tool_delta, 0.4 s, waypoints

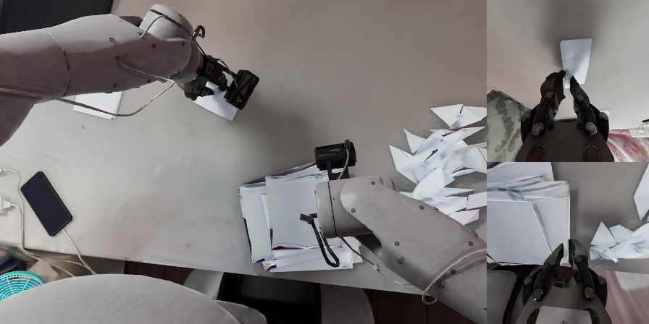R 21 820 31, 0 100 0, 99 0 13, 9. L -258 809 302, 4 100 6, -51 7 -86, 8. Camera 856, -22 96 16, 97 23 0

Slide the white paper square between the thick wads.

R500500500500500501491 L499502505497500500496
